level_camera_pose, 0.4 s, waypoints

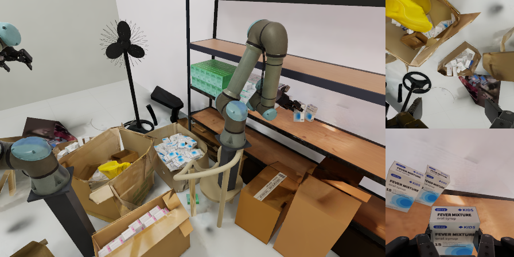R 669 625 1100, 85 52 -10, 21 -52 -83, 55. L -833 312 950, -14 88 46, -95 2 -32, 87. Camera 1399, 0 57 82, 100 0 0
R667656525585552490521448417055 L292578488486588546405502468087

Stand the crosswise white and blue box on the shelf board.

R684661527583555512528478407015
